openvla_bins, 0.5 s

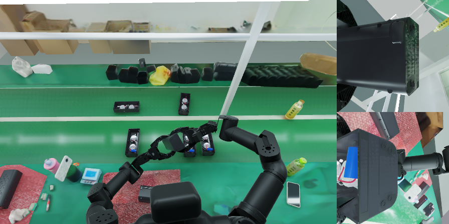R 23 182 1057, -82 45 35, -48 -88 1, 93. L 30 180 1081, 86 -50 -7, -50 -87 2, 89. Camera 1244, -1 -64 -77

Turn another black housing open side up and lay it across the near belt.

129 128 128 128 128 127 122 128 128 128 129 129 128 255
